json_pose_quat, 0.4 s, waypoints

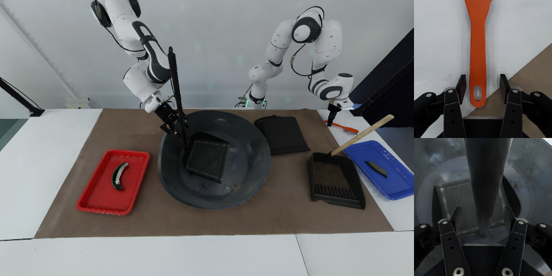R 507 -125 210, 39 65 -66, 86 -51 0, 62. L 283 880 12, 23 27 -93, 75 -66 -1, 51. Camera 977 -40 803, -58 4 -81, 3 100 3
{"right": {"position": [0.507, -0.125, 0.210], "rotation": [0.205, -0.791, -0.450, -0.360], "gripper": 0.062}, "left": {"position": [0.283, 0.880, 0.012], "rotation": [0.077, -0.897, -0.403, -0.165], "gripper": 0.051}}

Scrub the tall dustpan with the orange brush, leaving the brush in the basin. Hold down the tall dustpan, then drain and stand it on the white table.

{"right": {"position": [0.508, -0.125, 0.209], "rotation": [0.205, -0.792, -0.448, -0.361], "gripper": 0.019}, "left": {"position": [0.282, 0.880, 0.011], "rotation": [0.078, -0.895, -0.408, -0.166], "gripper": 0.009}}
